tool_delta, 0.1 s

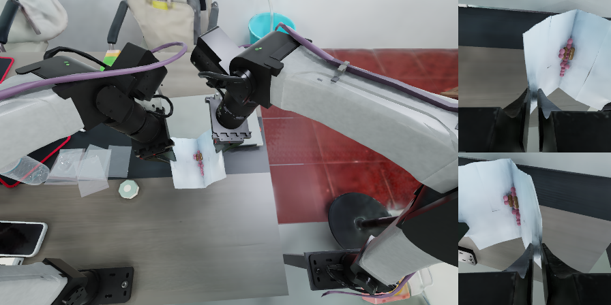R -11 424 217, -28 95 15, 95 25 17, 9. L -128 440 197, 17 97 20, 95 -21 22, 8. Camera 564, 2 90 43, 100 -3 0

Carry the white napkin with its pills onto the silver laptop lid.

R533519520497494501491 L535515509497497505492
